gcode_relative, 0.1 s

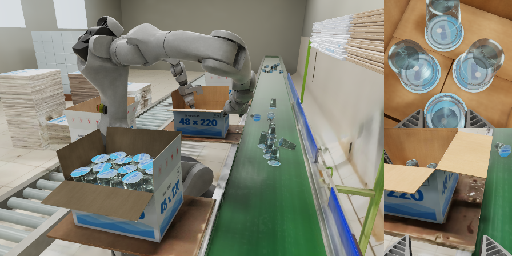R 540 -131 254, 49 65 -57, 80 -61 -1, 69. L 604 236 121, 30 -19 -94, -51 -86 1, 40. Camera -375 -1036 646, 56 76 -34, 81 -59 0

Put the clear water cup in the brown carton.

T1 G91 G1 X0.0 Y0.0 Z0.0 A0.0 B0.0 C0.0 S69.7
T2 G91 G1 X0.1 Y0.3 Z0.1 A0.0 B0.0 C0.0 S53.6
